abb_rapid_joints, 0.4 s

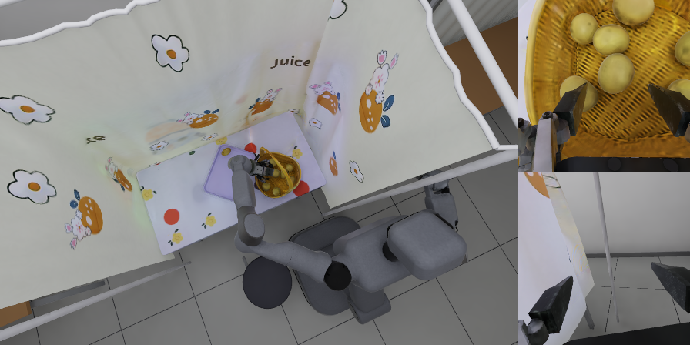R joints -98 64 74 135 40 -34 -24, 418 -328 233, 93 26 -26, 27 -96 0, 88. L joints 133 48 -72 -70 -41 -39 57, 521 226 74, -10 -50 -86, -78 58 -25, 67. Camera 233 404 1470, 22 -8 -97, -40 -92 -1
T_ROB_R: MoveAbsJ [-98.4,64.3,73.7,135.3,39.6,-34.1,-24.3], vmax, fine, tool0;
T_ROB_R: g_MoveTo 88.2;
T_ROB_L: MoveAbsJ [133.3,48.4,-72.4,-70.0,-41.1,-38.8,57.0], vmax, fine, tool0;
T_ROB_L: g_MoveTo 67.1;

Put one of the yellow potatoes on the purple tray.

T_ROB_L: MoveAbsJ [139.3,50.5,-75.1,-70.0,-34.7,-38.0,51.5], vmax, fine, tool0;
T_ROB_L: g_MoveTo 68.6;
